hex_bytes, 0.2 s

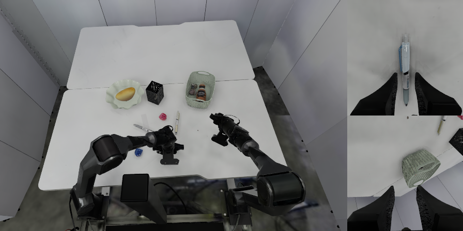R 205 805 472, -12 64 76, -87 -43 24, 32. L -34 939 354, 0 100 8, -100 0 -3, 26. Camera 963, -1 86 52, 100 1 0

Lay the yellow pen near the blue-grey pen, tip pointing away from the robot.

7EF8687997D97E97CBAC36E28547388A476E78BBAF
